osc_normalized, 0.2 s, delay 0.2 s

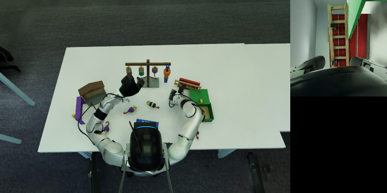R 429 -233 71, 83 -55 0, 1 1 -100, 43, tips -30 60 130, -31 111 124, -56 44 53. L 390 64 234, 85 -6 -52, 6 -97 22, 41, tips 26 58 123, 30 111 125, 53 41 49. Camera -126 -10 995, 48 1 -88, 0 -100 -2

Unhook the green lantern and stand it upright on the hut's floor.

[0.000, 0.000, 0.000, 0.000, 0.000, 0.000, -0.01, 0.000, 0.000, 0.000, 0.000, 0.000, 0.000, 0.000, 0.000, 0.000, 0.052, -0.053, -0.005, 0.076, -0.048, -0.031, 0.01, 0.000, 0.000, 0.000, 0.000, 0.000, 0.000, 0.000, 0.000, 0.000]
